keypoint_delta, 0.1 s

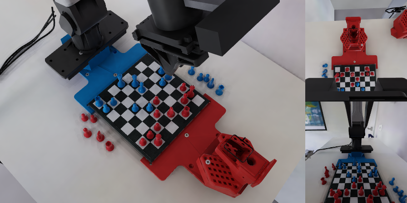R 30 344 236, 31 90 -30, -70 0 -71, 19. Camera 560, 0 89 45, 100 0 0

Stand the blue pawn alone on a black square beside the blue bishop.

R481546515451521549458522554
